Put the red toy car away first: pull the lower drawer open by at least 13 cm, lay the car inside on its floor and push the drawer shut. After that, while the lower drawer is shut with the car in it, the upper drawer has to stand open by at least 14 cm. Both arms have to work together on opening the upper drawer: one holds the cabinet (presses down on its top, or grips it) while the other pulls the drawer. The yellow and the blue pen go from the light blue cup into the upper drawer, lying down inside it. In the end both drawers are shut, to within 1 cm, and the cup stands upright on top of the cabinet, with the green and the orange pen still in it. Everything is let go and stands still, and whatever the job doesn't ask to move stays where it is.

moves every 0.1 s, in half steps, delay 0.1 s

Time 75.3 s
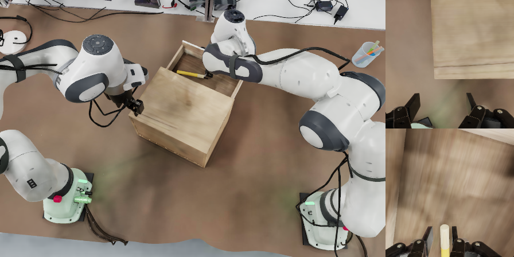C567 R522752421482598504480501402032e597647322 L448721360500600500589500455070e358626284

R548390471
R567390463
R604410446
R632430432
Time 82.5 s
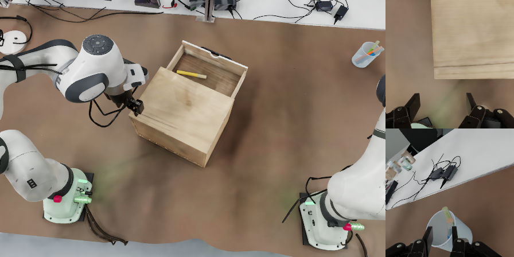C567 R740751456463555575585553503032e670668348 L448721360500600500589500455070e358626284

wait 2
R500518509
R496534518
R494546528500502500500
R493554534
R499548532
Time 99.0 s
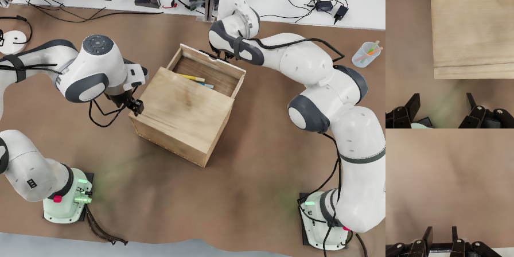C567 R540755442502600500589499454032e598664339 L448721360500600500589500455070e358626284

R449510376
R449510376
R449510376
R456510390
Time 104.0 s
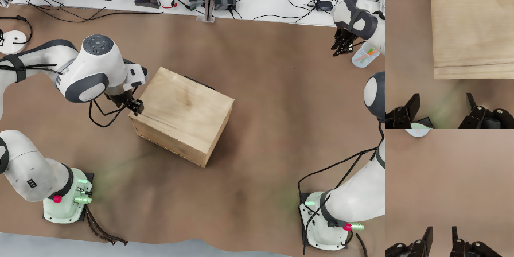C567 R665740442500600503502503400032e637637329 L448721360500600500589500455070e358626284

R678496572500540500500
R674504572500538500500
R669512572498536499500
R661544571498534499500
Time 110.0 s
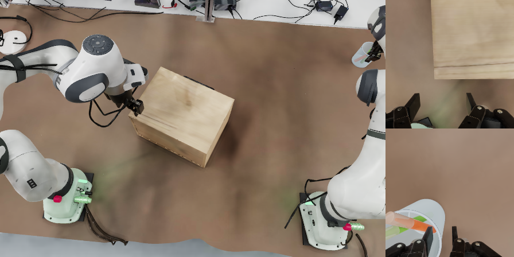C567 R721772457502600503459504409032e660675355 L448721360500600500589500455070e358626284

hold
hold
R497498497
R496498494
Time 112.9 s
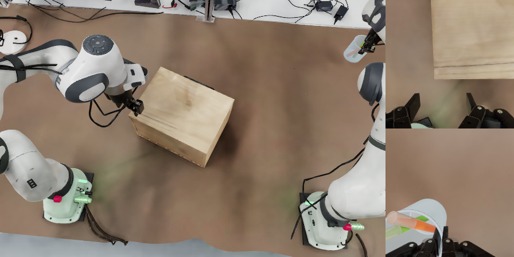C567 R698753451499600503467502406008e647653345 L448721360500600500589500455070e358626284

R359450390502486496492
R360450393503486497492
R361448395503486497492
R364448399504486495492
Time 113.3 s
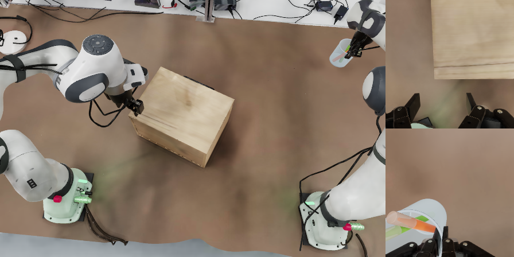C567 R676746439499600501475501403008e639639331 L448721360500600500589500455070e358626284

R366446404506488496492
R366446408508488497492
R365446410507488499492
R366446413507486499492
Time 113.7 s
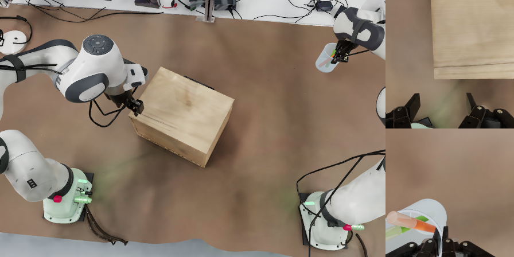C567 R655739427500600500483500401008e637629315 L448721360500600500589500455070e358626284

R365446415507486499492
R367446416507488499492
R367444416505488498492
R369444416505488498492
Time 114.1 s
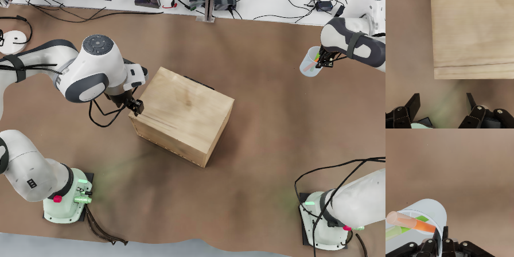C567 R633731416500600501491501400008e639624301 L448721360500600500589500455070e358626284

R371444417505488498492
R373446421505488498492
R374446423505488498492
R375448426503488497492
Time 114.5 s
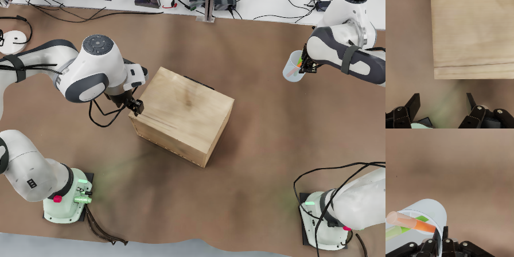C567 R611723404499600502499502400008e641622291 L448721360500600500589500455070e358626284

R375448428503488497492
R377452431503490497492
R377456433505490498492
R377458438504490500492
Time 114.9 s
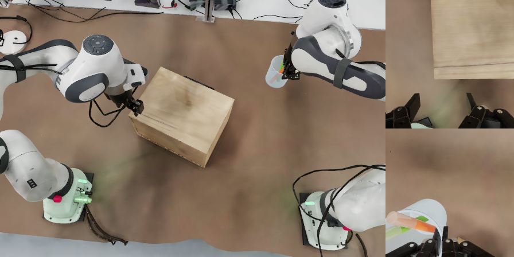C567 R590716392500600502507502400008e641622285 L448721360500600500589500455070e358626284

R375460441504490500492
R374464443502492501492
R369468445501492503492
R366474446499492502492
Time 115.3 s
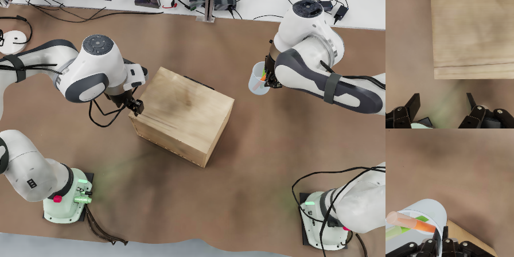C567 R571711381500600503514503401008e640621282 L448721360500600500589500455070e358626284

R363480449499492502492
R361490452499494502492
R360498456499494502492
R361504457497494501492
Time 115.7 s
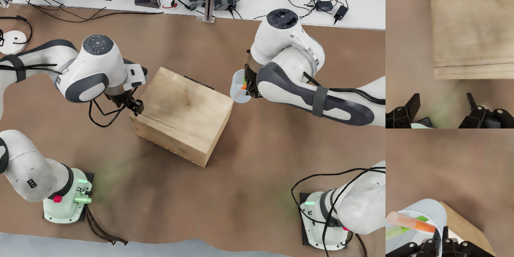C567 R552708370500600504521504402008e637622282 L448721360500600500589500455070e358626284

R361506459497494501492
R361508459497496501492
R358508460497496501492
R376516468497496501492
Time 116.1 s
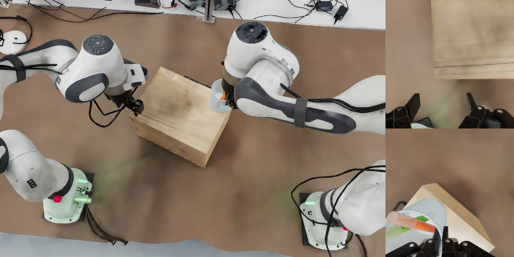C567 R534709361499600504526504404008e630622286 L448721360500600500589500455070e358626284

R395524479
R429538496
R456548511
R471542520
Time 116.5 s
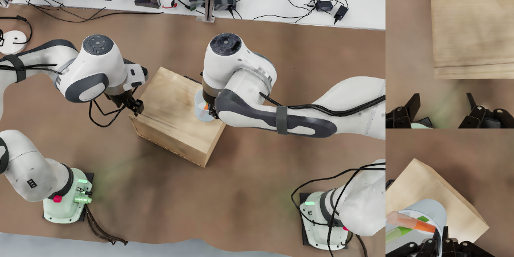C567 R522712354500600502529502404008e624623290 L448721360500600500589500455070e358626284

R477534522
R481524522
R484520521505502502492
R485516519505502502492
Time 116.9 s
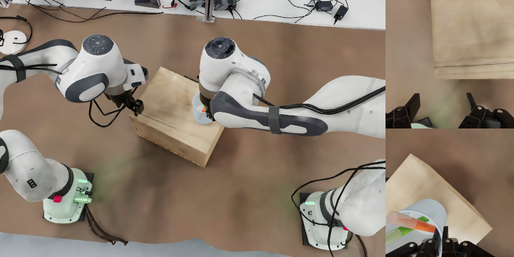C567 R520717354500600501529501404008e621624292 L448721360500600500589500455070e358626284

R485512518505502502492
R487510518505502502492
R487510518505502502492
R487510518505502502492
R487510518505502502492
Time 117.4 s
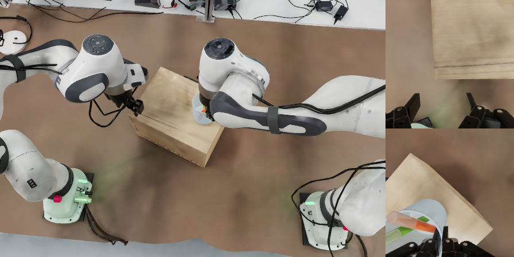C567 R520717355500600501529501404008e621624292 L448721360500600500589500455070e358626284

R489508515505504502492
R491506509
R496502505
hold
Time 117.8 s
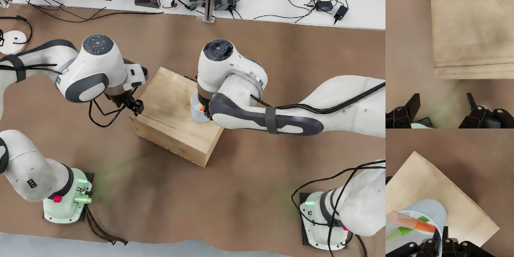C567 R518719356499600503528503404008e620625293 L448721360500600500589500455070e358626284

hold
hold
hold
hold
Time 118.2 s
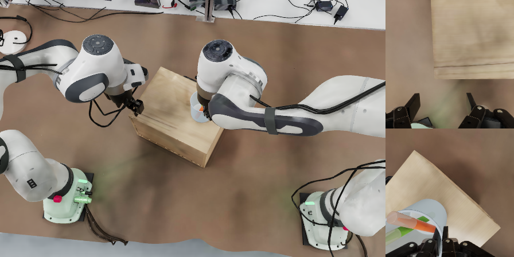C567 R518719356499600503527503404008e620625293 L448721360500600500589500455070e358626284

hold
hold
hold
R500498500500498500524
R500496500500498500524
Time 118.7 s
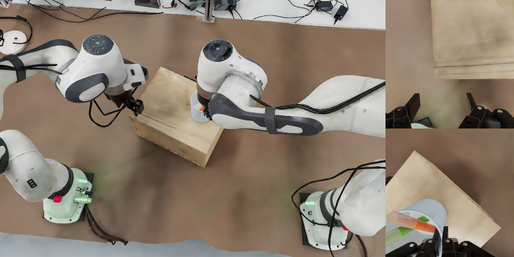C567 R518719357499600503527504404008e620625293 L448721360500600500589500455070e358626284

R502496501500498500522
R502496501500498500513
R502484501
R503472499
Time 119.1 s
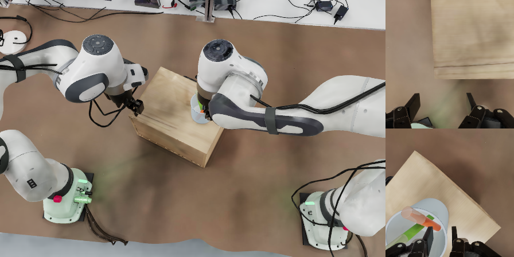C567 R518718357499600504527504404031e620625293 L448721360500600500589500455070e358626284

R503448497
R507428494
R532428493
R557438491
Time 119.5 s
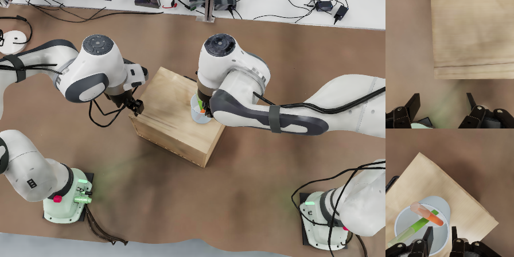C567 R518712357498600505527505404031e622624291 L448721360500600500589500455070e358626284

R586458489
R609472488
R610486484
R602494478494498499500
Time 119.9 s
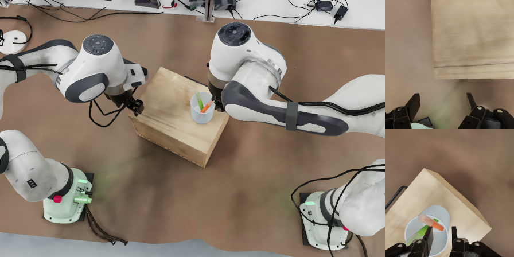C567 R527703358499600506527506404031e628623287 L448721360500600500589500455070e358626284

R572500476493498501500
R544506476493498501500
R522510479493498501500
R512512483494498499500
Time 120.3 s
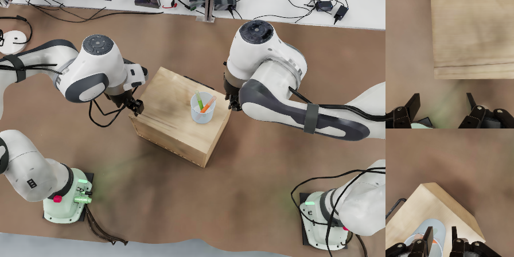C567 R537702357499600506527506404031e634622282 L448721360500600500589500455070e358626284

R508510486493498501500
R506510487493498501500
R505506489
R505502494
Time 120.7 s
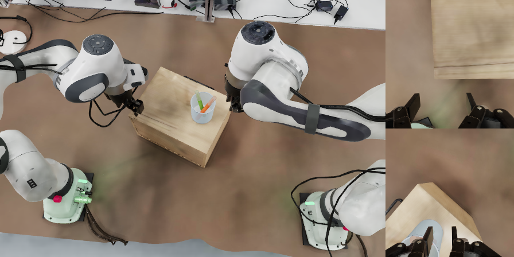C567 R538703356499600504527504404031e635622281 L448721360500600500589500455070e358626284

R502500495
R502498495
R500498496
hold
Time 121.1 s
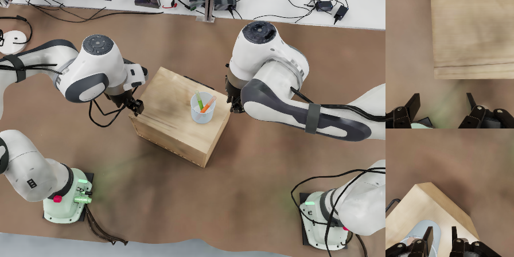C567 R538703355499600503528503404031e635622281 L448721360500600500589500455070e358626284

hold
hold
hold
hold
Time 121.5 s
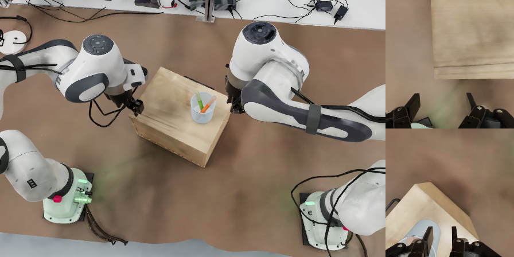C567 R538703355499600503528503404031e635622280 L448721360500600500589500455070e358626284

hold
hold
hold
hold
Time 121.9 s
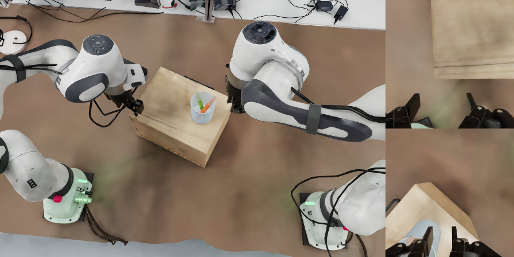C567 R538703355499600503528503404031e635622280 L448721360500600500589500455070e358626284

hold
hold
hold
hold
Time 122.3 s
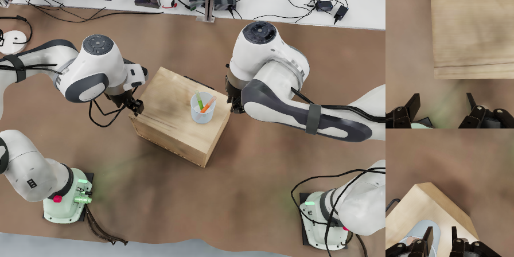C567 R538703355499600503528503404031e635622280 L448721360500600500589500455070e358626284

done
